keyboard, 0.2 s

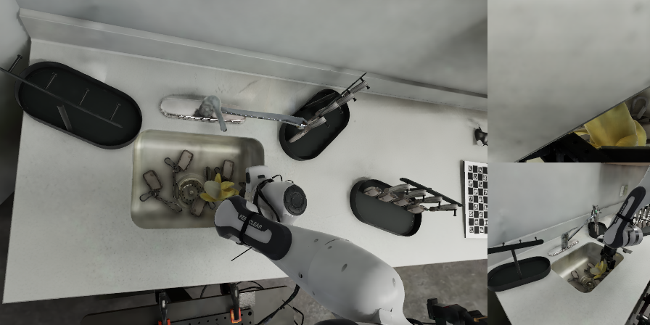R 329 962 63, -9 99 8, -59 1 -80, 88. Camera 1018, 35 92 17, 93 -36 0

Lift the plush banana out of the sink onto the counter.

> w1
